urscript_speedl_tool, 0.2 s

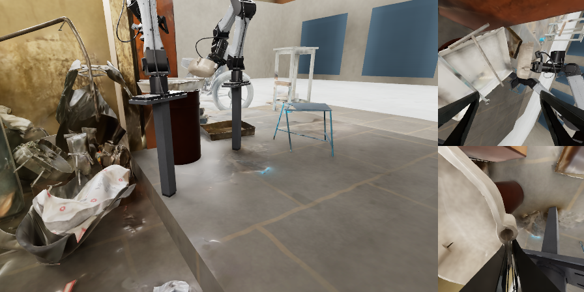R -36 40 1476, -35 84 -40, 75 51 42, 7. L -280 -121 1287, 46 71 53, 45 -70 56, 97. Camera 495, 0 32 95, 100 2 0

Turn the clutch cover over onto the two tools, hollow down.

speedl(in_tool([-0.021, -0.123, 0.028, 0.11, -0.11, -0.25]), a=5) # right
rq_move(255) # right
speedl(in_tool([-0.005, 0.000, -0.002, -0.01, 0.00, 0.01]), a=5) # left
rq_move(1) # left
